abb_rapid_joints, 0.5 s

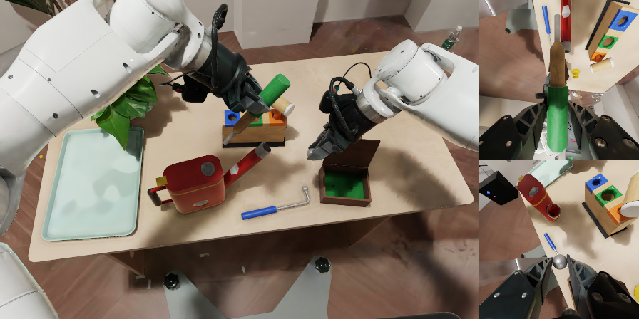R joints -4 -37 -5 -83 54 50 59, 438 -141 194, -10 53 -84, 84 -41 -36, 22. L joints -13 -53 6 -79 115 -38 60, 467 -16 357, -3 -69 -72, 99 8 -12, 30. Camera 93 63 817, 48 -4 -88, -8 -100 0
T_ROB_R: MoveAbsJ [-3.6,-37.5,-4.5,-83.3,53.9,50.2,59.5], vmax, fine, tool0;
T_ROB_R: g_MoveTo 22.4;
T_ROB_L: MoveAbsJ [-12.8,-53.4,6.2,-78.8,115.4,-37.6,60.1], vmax, fine, tool0;
T_ROB_L: g_MoveTo 29.8;

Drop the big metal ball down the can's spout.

T_ROB_R: MoveAbsJ [-3.1,-52.2,-3.9,-68.2,58.0,46.3,63.8], vmax, fine, tool0;
T_ROB_R: g_MoveTo 0.0;
T_ROB_L: g_MoveTo 0.0;
